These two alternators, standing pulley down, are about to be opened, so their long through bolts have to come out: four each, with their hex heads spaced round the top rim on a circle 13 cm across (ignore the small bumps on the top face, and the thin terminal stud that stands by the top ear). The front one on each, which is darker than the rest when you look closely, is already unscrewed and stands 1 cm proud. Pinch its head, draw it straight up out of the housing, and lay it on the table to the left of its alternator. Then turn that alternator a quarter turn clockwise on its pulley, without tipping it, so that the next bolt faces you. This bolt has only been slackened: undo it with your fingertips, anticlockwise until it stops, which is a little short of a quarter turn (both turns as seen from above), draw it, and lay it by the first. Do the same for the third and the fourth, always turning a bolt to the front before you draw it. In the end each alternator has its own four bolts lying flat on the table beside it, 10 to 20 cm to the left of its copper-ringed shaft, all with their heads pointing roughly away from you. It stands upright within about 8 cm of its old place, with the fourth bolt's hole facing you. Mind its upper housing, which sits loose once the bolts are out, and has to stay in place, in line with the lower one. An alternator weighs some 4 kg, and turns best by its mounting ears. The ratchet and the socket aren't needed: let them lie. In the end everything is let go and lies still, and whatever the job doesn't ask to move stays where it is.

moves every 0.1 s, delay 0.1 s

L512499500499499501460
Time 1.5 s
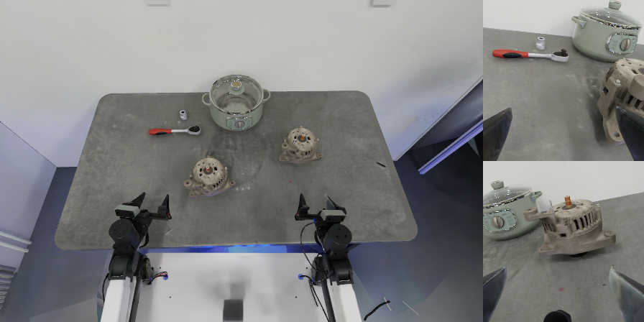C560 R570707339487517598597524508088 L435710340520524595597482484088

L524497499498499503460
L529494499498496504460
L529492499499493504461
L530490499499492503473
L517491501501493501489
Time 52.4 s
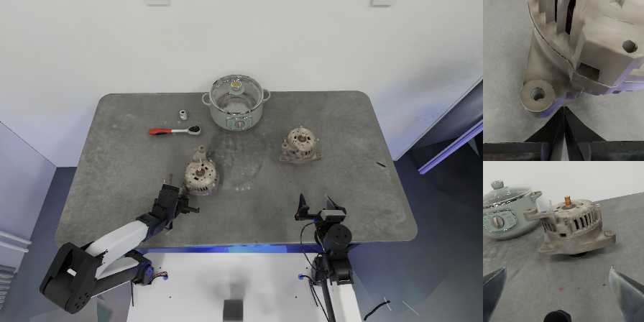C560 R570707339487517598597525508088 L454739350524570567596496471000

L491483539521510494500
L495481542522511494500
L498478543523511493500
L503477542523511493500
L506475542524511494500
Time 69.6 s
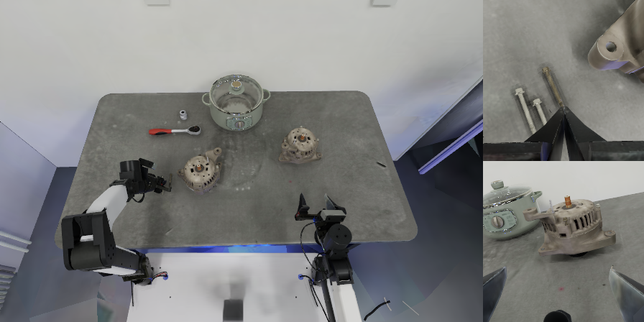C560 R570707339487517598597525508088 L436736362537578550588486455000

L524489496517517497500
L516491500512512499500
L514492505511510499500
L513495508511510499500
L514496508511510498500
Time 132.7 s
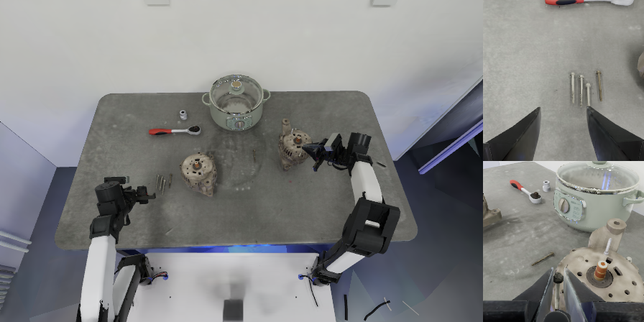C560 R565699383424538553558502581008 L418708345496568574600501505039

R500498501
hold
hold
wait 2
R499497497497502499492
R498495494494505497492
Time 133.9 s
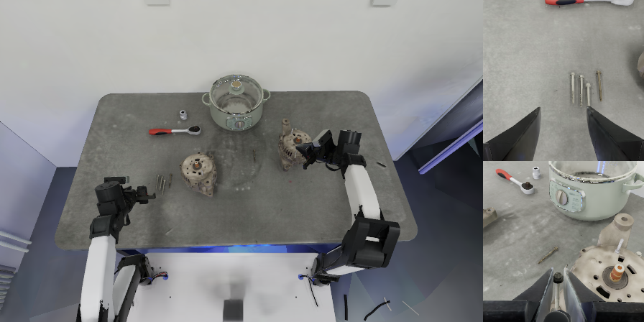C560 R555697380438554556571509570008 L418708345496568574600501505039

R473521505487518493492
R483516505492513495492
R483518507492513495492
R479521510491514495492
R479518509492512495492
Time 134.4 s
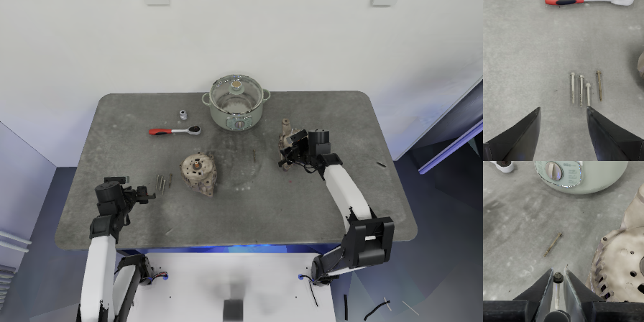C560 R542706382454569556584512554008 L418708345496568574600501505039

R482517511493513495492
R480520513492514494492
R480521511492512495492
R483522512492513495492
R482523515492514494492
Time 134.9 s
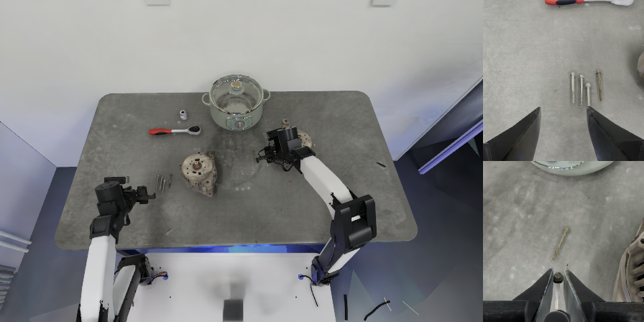C560 R531715387468578553592511538008 L418708345496568574600501505039

R484522513493512494492
R486524513492513494492
R486526516491514493492
R489524513492512494492
R493526513491512493492
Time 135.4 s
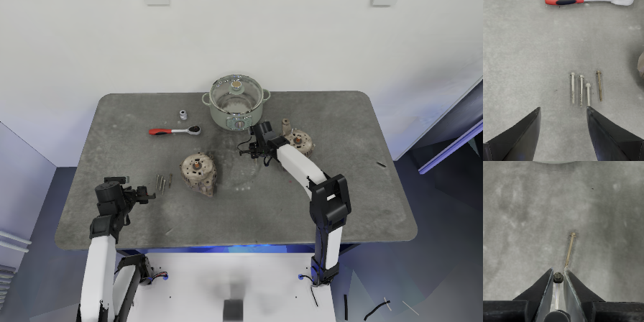C560 R522726393484587546597507521008 L418708345496568574600501505039

R494526519490514492492
R497523513492512493492
R501523510493509494492
R503519514495508495492
R504517512496506496492
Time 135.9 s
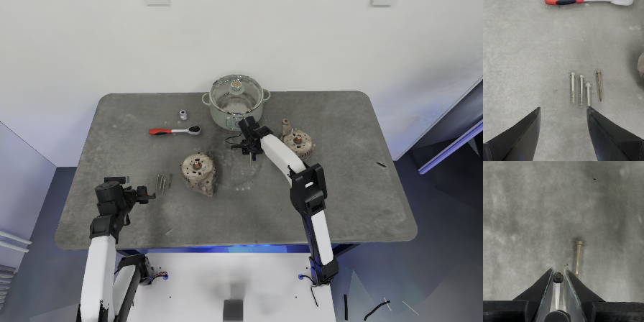C560 R518734402495592538600503506008 L418708345496568574600501505039

R507518507497504496492
R506515508500502497492
R506517508500502497492
R506520506499502497492
R507522504499502496492
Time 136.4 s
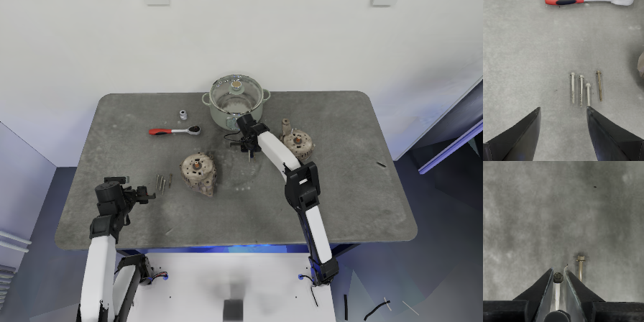C560 R518737405496593538600503504008 L418708345496568574600501505039

R507523502498501496492
R507523501498501496492
R507522499497501496492
R507521497497501496493
R507522496497501496493
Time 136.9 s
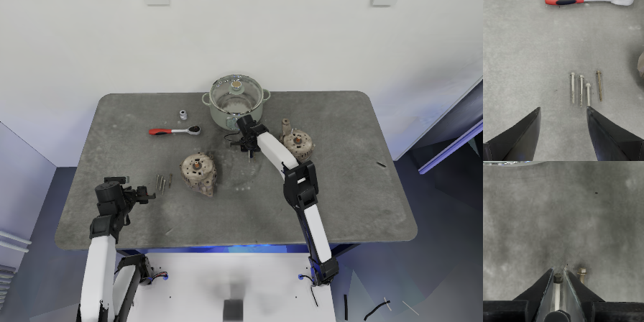C560 R518740407496592539600503503008 L418708345496568574600501505039

R507520495496501496493
R507518495496500496493
R507516494496500496514
R507515494496500496506
R507514494496501496500
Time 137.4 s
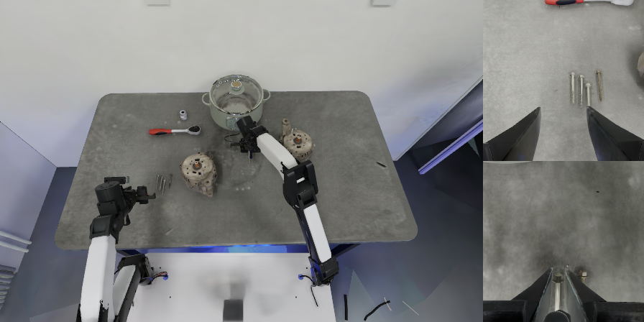C560 R518744406498593537600501503016 L418708345496568574600501505039

R505507498
R504506499
R504505500
R504505500
R504505500
R504505500
R504505500
R504505500
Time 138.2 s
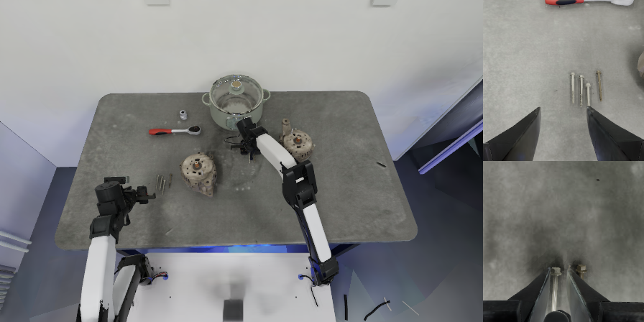C560 R518744406498593536600501503014 L418708345496568574600501505039

R504504500
R503502500
R503501501
R503501501
R503501501
R502502500
R502502500
R502502501
R502502501
R502501500
R502501500
R502501500
R502495499
R503488497
R508474488503500499500
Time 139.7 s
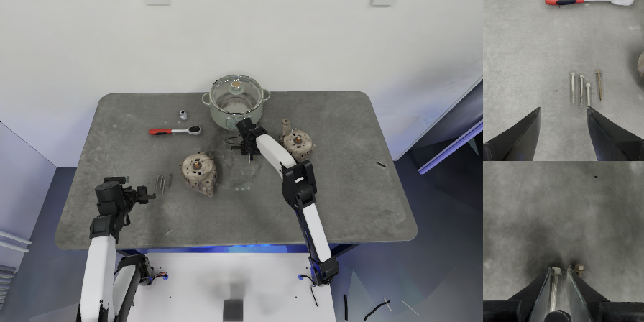C560 R519745405500594535600499503014 L418708345496568574600501505039

R512461481506501498500
R517464479507501499500
R521475478506501499500
R524483477505501499500
R526484479505501500495
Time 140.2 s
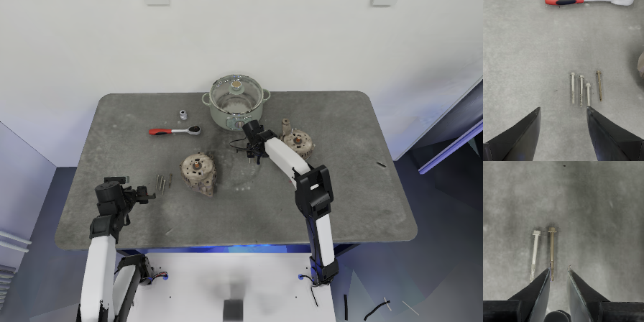C560 R528732394502591541600497501014 L418708345496568574600501505039

R527484480506501500495
R527486480505501500500
R528488480505500500500
R530489480505500501500
R530489481505500501500
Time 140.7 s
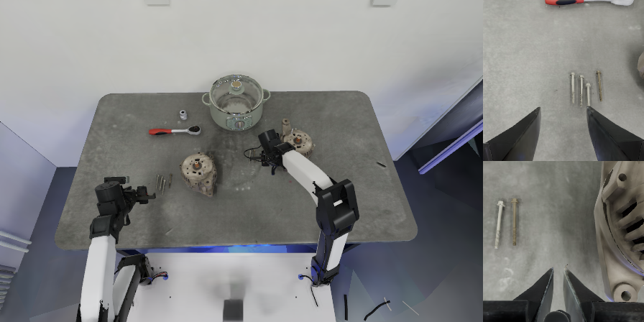C560 R542726383503589546600497499008 L418708345496568574600501505039

R529492482506500501492
R530495483506500501492
R531496485506500501500
R529503493507500502500
R525509500507500501500
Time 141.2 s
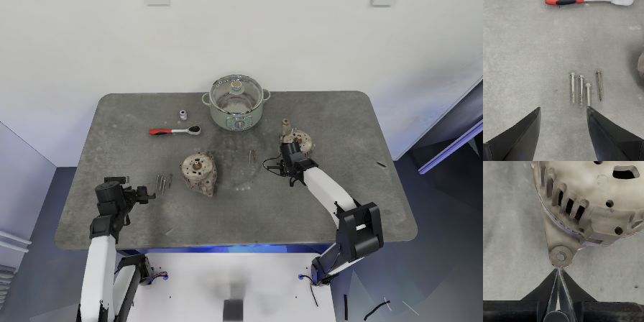C560 R557725374503585553600499497000 L418708345496568574600501505039

R520511504506500501500
R515507505506500501500
R508502504505500501500
R501502506504500501500
R497503508503500501500
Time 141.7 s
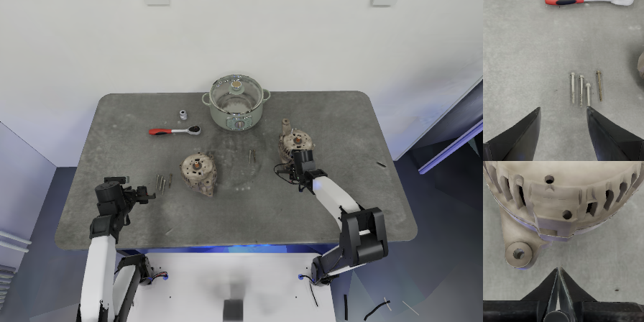C560 R564730375504582558600499495000 L418708345496568574600501505039

R497506508
R498506506502500500500
R498504506
R498504506503500500500
R498504506
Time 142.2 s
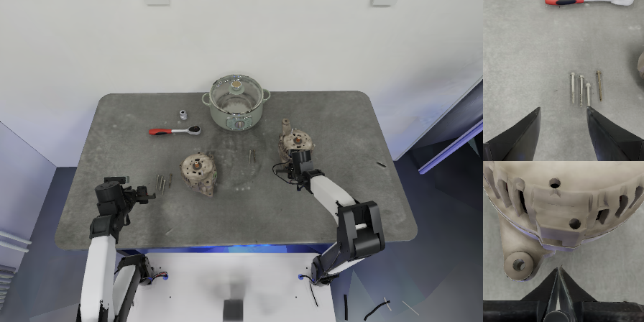C560 R563733378504581559600499495000 L418708345496568574600501505039

R499503505
R499500503
R500499502
hold
hold
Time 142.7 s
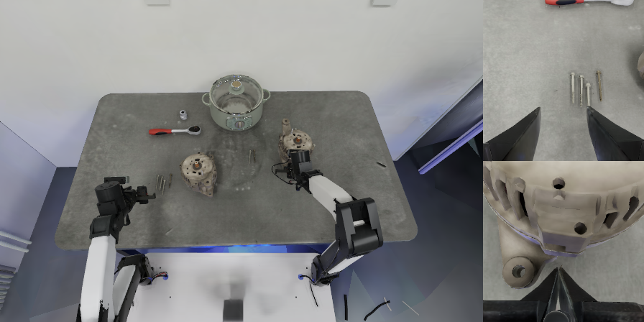C560 R562734379504580560600500495000 L418708345496568574600501505039

R500498501
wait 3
R496498501
R493498501
R486499503502502500500
R483499505503503500500
R479498508505504500500
R471497512507503502500
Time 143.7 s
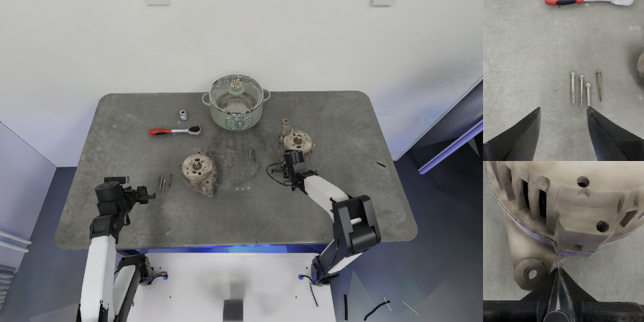C560 R560735379511579561599494489000 L418708345496568574600501505039

R464496517511503503500
R464494521513505502500
R468493526515507501500
R470491530517508502500
R474490534518509502500
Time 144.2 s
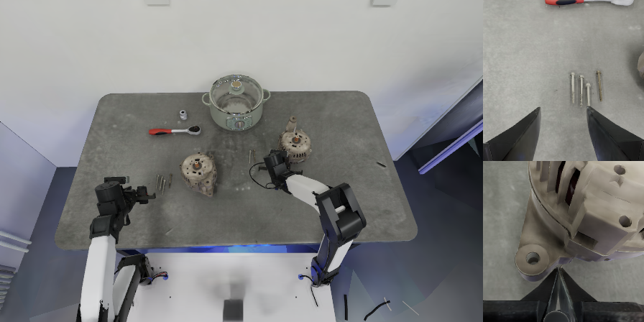C560 R548737386522568570597491478000 L418708345496568574600501505039

R478490535519509501500
R484490535519510500500
R489490535518511500500
R494490535517511499500
R498491535517511499500
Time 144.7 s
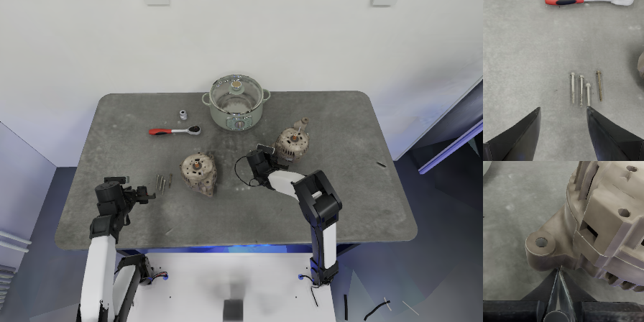C560 R541737400535550580593494464000 L418708345496568574600501505039

R503492529515510499500
R506493524512509499500
R506494510508506499500
R505494499506504499500
R502492484504504499500
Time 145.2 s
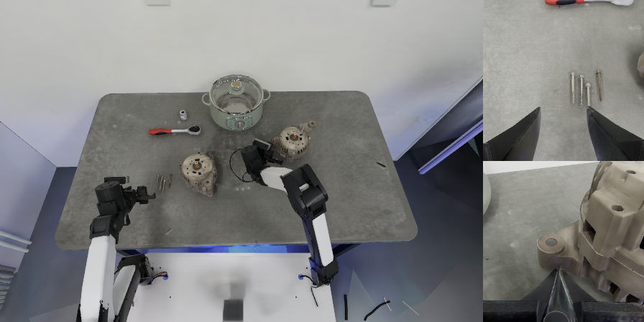C560 R541735408543537583589499455000 L418708345496568574600501505039

R497490472502503499500
R493480462500501500514
R495472457499501501505
R510463460499502501511
R522462465498501500507
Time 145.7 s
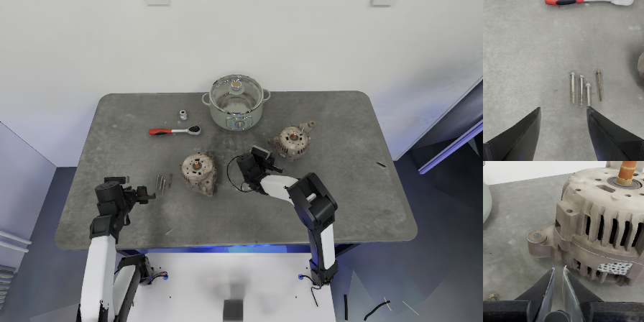C560 R540724392544536583588500453006 L418708345496568574600501505039

R537465474498501500509
R543468480498500500500
R533482490497498499500
R518494496497497499500
R509502499497497499500
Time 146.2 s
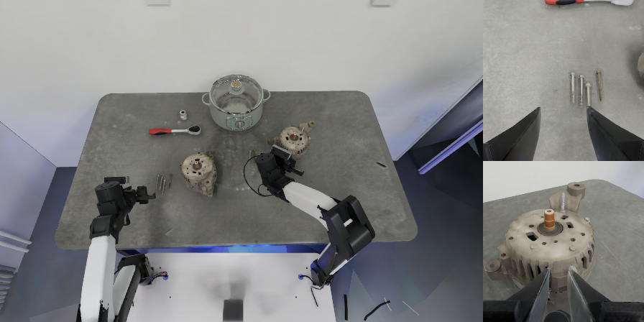C560 R555711384544537582588500452015 L418708345496568574600501505039

R507500500
R507498501
R507499500
R507499500
R506499500
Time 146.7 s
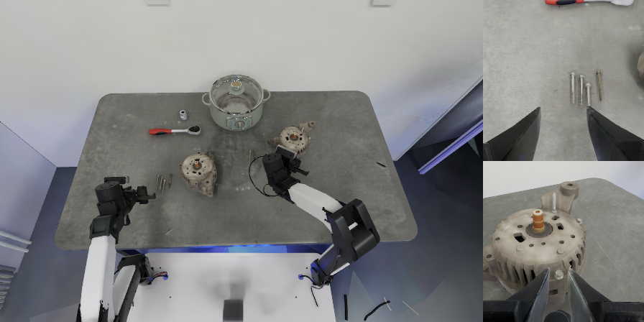C560 R559710384544538582588500453015 L418708345496568574600501505039

R503499500
hold
hold
hold
R500504503
R500508505499501499500
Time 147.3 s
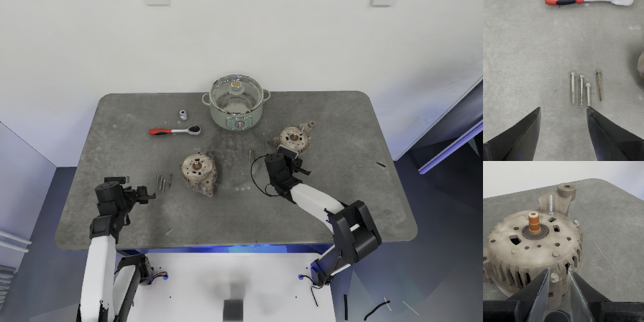C560 R560710384543538582589500453015 L418708345496568574600501505039

R500510506499502499500
R501508506
R502505506501503500500
R502504506502504501500
R501502503502503501500
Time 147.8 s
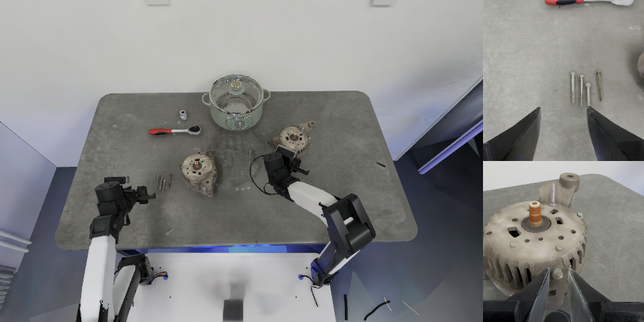C560 R560715386545539580588498452015 L418708345496568574600501505039

R502502503
R503503504
R503504503
R501502501
hold
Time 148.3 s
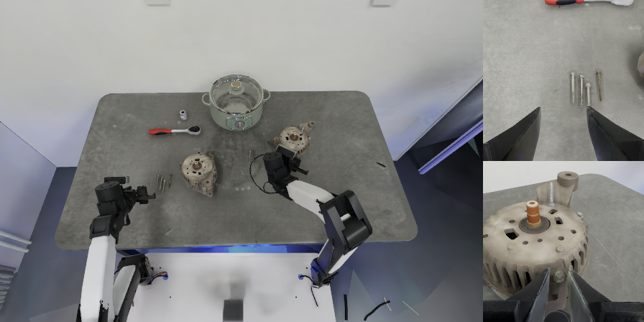C560 R560716387546538580587500450015 L418708345496568574600501505039

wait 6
R501501500
R501500500500500499485
R500500500500500500485
R500500500500500500492
R500500500499500500493
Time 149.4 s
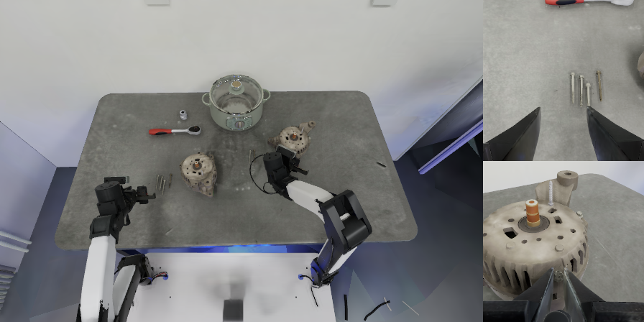C560 R560716387546538580587500450008 L418708345496568574600501505039

R500500500499500500493
R500500500499494500493
R500500500500488500493
R499501500500482499493
R499500501499479498493
R498500501499477498493
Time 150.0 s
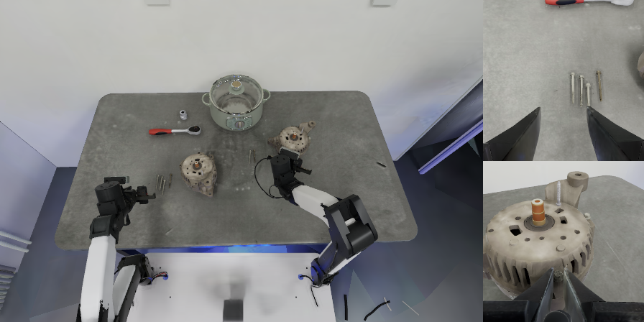C560 R560716387531538587594501466008 L418708345496568574600501505039

R498500501499477499493
R498500500499478499493
R497501500500477499493
R497500500500477499493
R497500500500477499493
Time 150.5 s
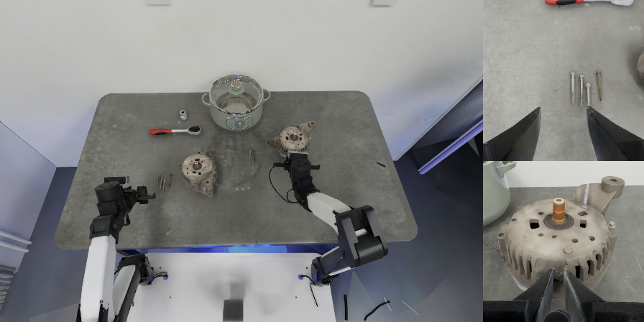C560 R560716388500538592600501500008 L418708345496568574600501505039

R497501499500477499493
R497500499500477499493
R496500499500477499493
R496501499500477499493
R496501499500477499493
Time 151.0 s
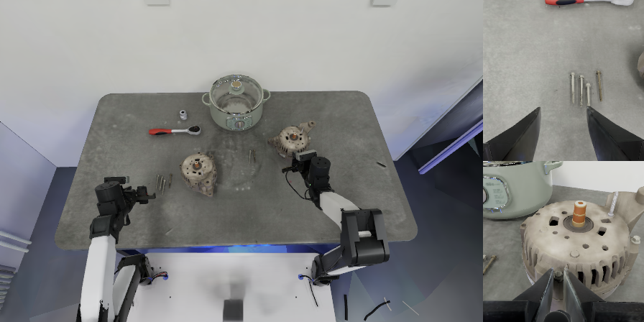C560 R560716388469538587594501533008 L418708345496568574600501505039

R496500498500477499493
R496500498500477499493
R497501498500477500493
R497501498500477500493
R496501497500477500493
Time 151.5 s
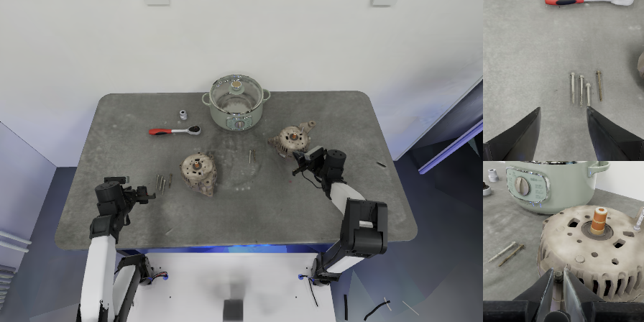C560 R560716388441538571578502563008 L418708345496568574600501505039

R496501497500481499493
R496501497500484500493
R497499497500490500493
R497496498500495500493
R497490498
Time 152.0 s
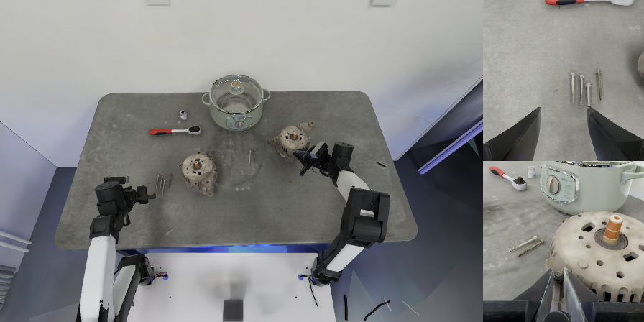C560 R560716388429539559564501577008 L418708345496568574600501505039

R498484498
R498478497
R498476498
R498474498
R498471498
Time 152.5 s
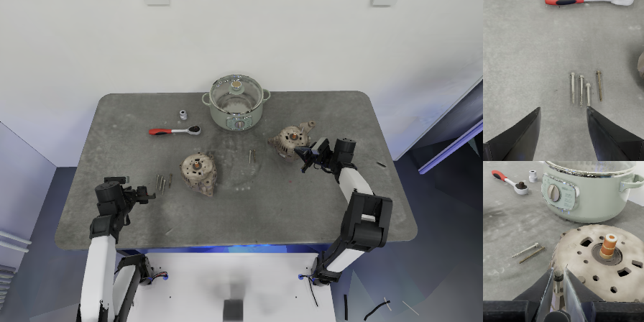C560 R560708388429539559564501577008 L418708345496568574600501505039

R498471497
R498472497
R498482497
R498491498
R498496498
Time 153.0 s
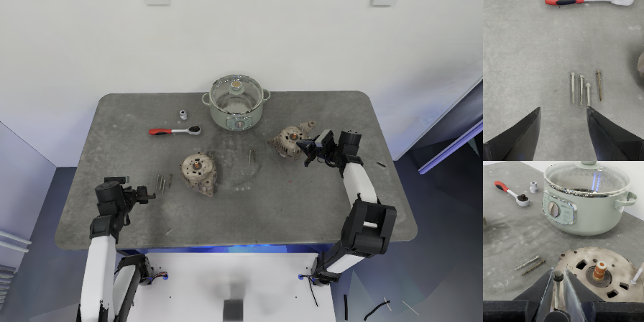C560 R560699388429539559564501577008 L418708345496568574600501505039

R498496499
R498496499
R498496499
R498496499
R498496499
R498496499
R499497499
hold
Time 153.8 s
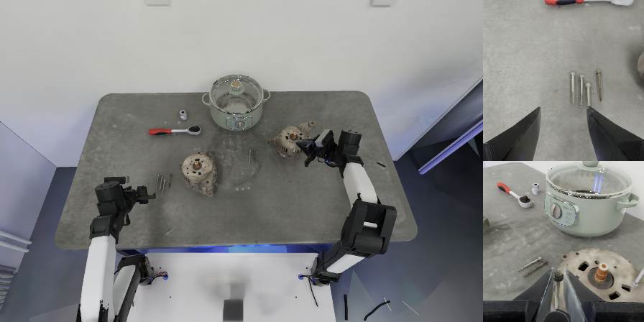C560 R559699388428538558563501577008 L418708345496568574600501505039

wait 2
R499497496497502499493
R498494494494505498493
R490497493490510495493
R483502492486514494493
R475510495484516493493
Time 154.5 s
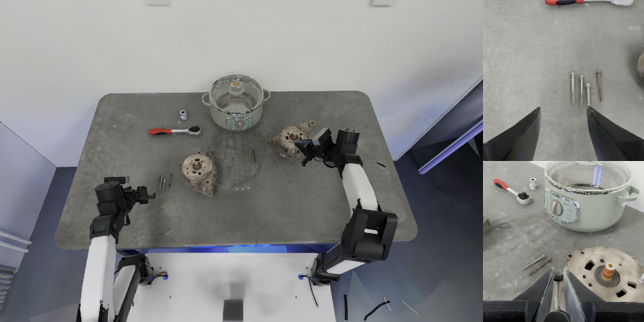C560 R555697385435548559570506572008 L418708345496568574600501505039

R472517498484517493493
R471521502486517493493
R472521504488517493493
R480517506491514494493
R481519507491513495493
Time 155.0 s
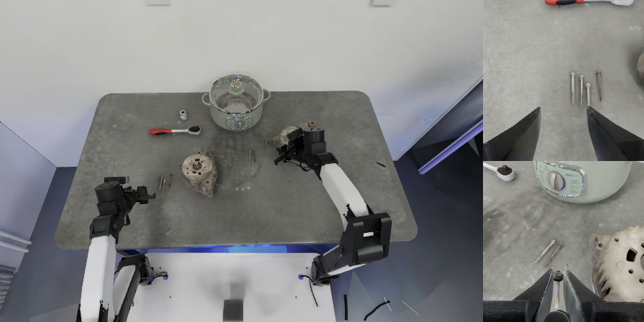C560 R540705384454566559584511554008 L418708345496568574600501505039

R478521509491514495493
R477521508491513495493
R478521509491513494493
R479523511491514494493
R479524510492513494493
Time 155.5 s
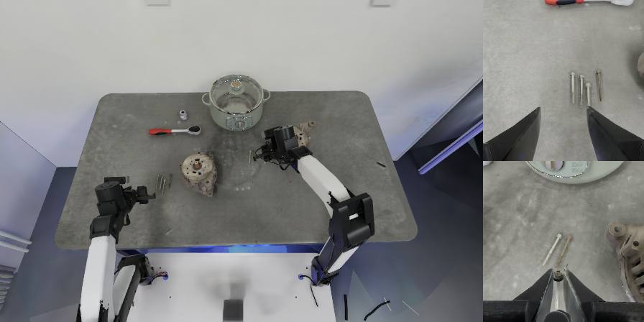C560 R528715388469578555592510537008 L418708345496568574600501505039

R481525511491513494493
R481525514491514494493
R484524512492513494493
R487526513491513493493
R488527517489514493493
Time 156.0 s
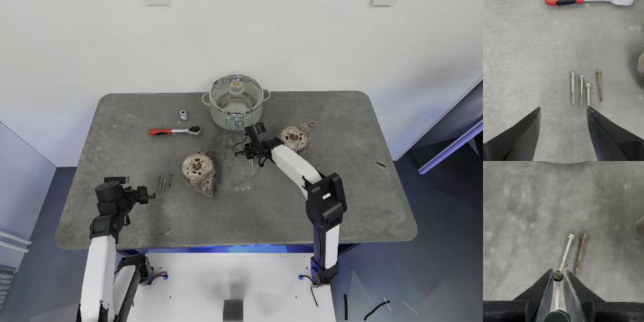C560 R517725394484587547598507520008 L418708345496568574600501505039

R493524513491512493493
R499525512491511493493
R501522516493510494493
R503519512494508495493
R506518507496505496493
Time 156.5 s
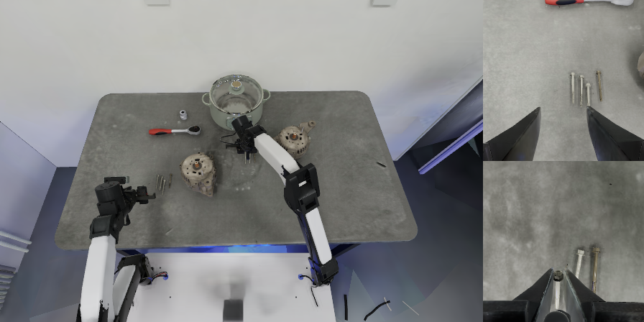C560 R513736402496593537600502505008 L418708345496568574600501505039

R505516508499503497493
R505516509500502497493
R505520506500501497493
R506522504499501497493
R506523503499501496493
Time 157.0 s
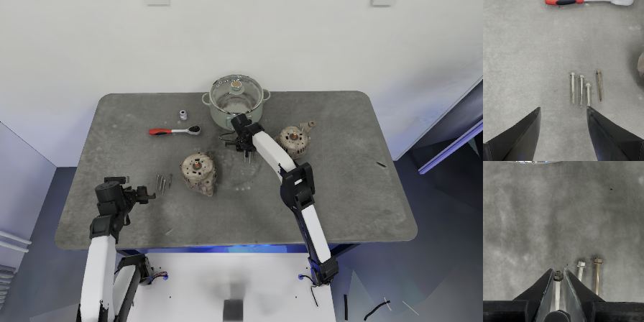C560 R513737405496592538600503503008 L418708345496568574600501505039

R506524501498501496493
R506522499497501496493
R506522497497501496493
R506523496496500496493
R507521495496500496493
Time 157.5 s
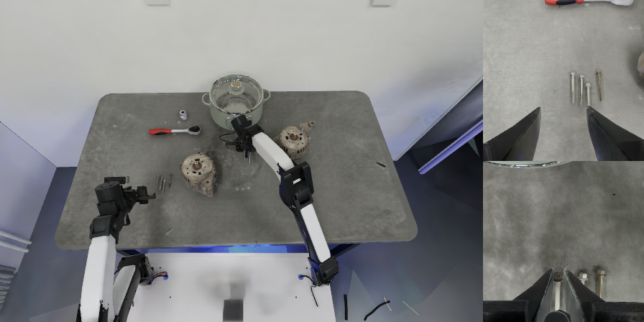C560 R513740408496592540600503503008 L418708345496568574600501505039

R507518494496500496493
R506516493496500496514
R506515493496500496506
R506514494497500496500
R503506499
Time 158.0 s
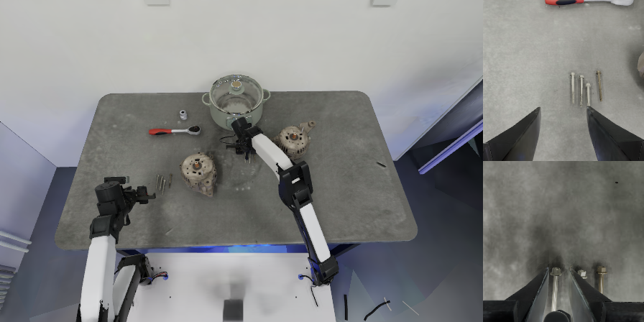C560 R514744406498593536600501503014 L418708345496568574600501505039

R503504500
R502503500
R502503500
R502503500
R502503500
R502503500
R503503500
R502502501
R502501501
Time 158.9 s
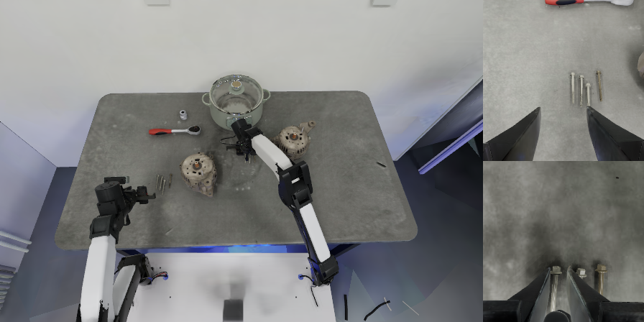C560 R514745406499593536600500503014 L418708345496568574600501505039

R502501501
R502501500
R501501500
R502502501
R502501501
R502501501
R502501501
R502501501
R502501501
R501501500
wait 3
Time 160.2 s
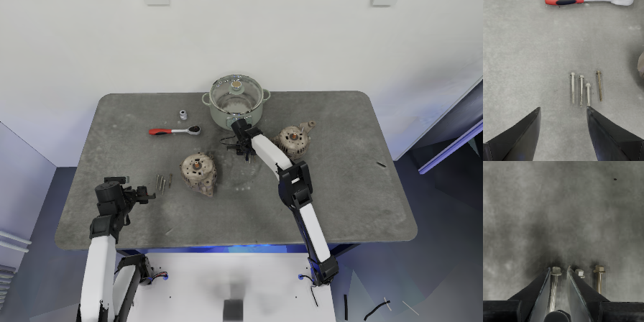C560 R515745406500593537600499503014 L418708345496568574600501505039

R500495498
R500488497
R502482496503505499500
R503477496508509498500
R506480496512514497500
R509485497514516496500
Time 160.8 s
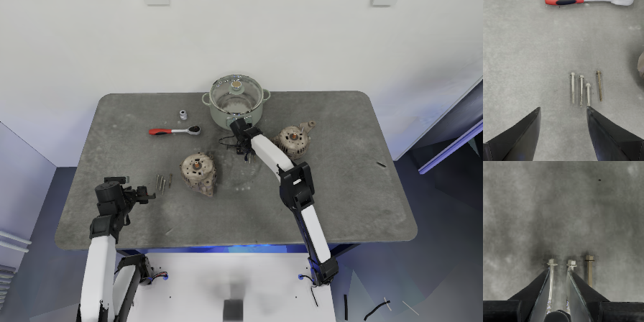C560 R516739404506590542600495495014 L418708345496568574600501505039

R515489497515517496500
R518488498516517496500
R520488499517517496493
R521488498517517496493
R523490498516517495491
